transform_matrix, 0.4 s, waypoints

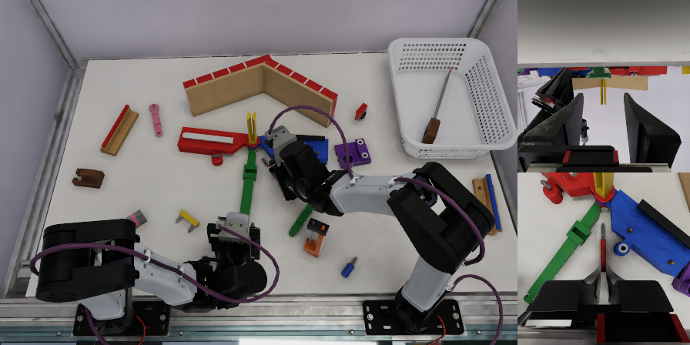R 314 -43 22, 63 40 -67, 54 -84 0, 10. L 190 57 52, 98 -11 -17, 11 99 1, 54. Camera -177 -14 929, 50 3 -87, 0 -100 -3
right matrix: 0.559 0.543 0.627 0.314 0.365 -0.840 0.402 -0.043 0.745 0.004 -0.668 0.022; gripper: 0.010
left matrix: -0.172 0.110 0.979 0.190 0.032 0.994 -0.106 0.057 -0.985 0.013 -0.174 0.052; gripper: 0.054

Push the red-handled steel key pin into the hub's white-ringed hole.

right matrix: 0.548 0.538 0.641 0.320 0.352 -0.843 0.407 -0.039 0.759 0.003 -0.651 0.020; gripper: 0.000
left matrix: -0.181 0.114 0.977 0.190 0.034 0.993 -0.109 0.057 -0.983 0.014 -0.183 0.052
